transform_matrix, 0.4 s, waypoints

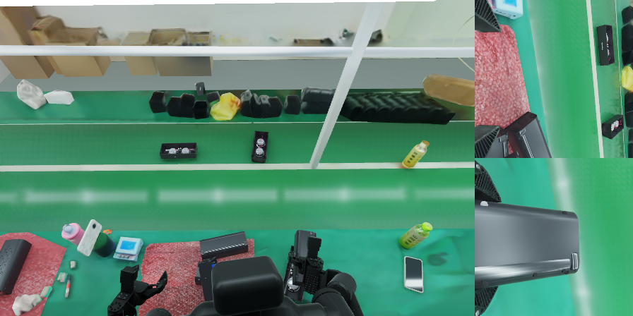R 298 -293 107, 57 -13 -81, -25 -97 -2, 91. L 265 330 205, 78 -22 -59, -27 -96 0, 108. Camera -59 16 1244, 63 -4 -77, -7 -100 -1
right matrix: 0.782 -0.253 0.569 0.298 -0.216 -0.967 -0.133 -0.293 0.584 -0.019 -0.811 0.107; gripper: 0.091
left matrix: 0.570 -0.266 0.778 0.265 -0.156 -0.964 -0.215 0.330 0.807 0.001 -0.591 0.205; gripper: 0.108

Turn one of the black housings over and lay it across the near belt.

right matrix: 0.768 -0.255 0.588 0.303 -0.215 -0.967 -0.139 -0.295 0.603 -0.020 -0.797 0.155; gripper: 0.050
